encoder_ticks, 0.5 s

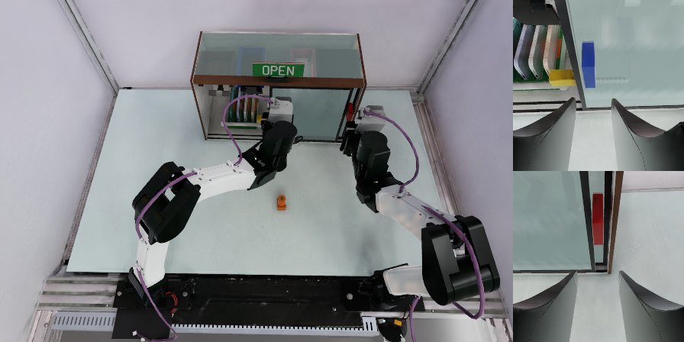R joints 15 78 37 31 17 4, 413 -243 191, 98 -4 -17, -4 -100 0, 37. L joints -49 115 79 20 -44 -11, 447 -29 182, 98 -5 -19, -6 -100 -1, 32. Camera -169 6 955, 51 2 -86, 2 -100 -2
2214,2935,2466,2398,2239,2088,37,1491,3354,2946,2276,1544,1926,32

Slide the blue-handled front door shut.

2214,2935,2466,2398,2239,2088,36,1491,3351,2946,2279,1534,1922,34
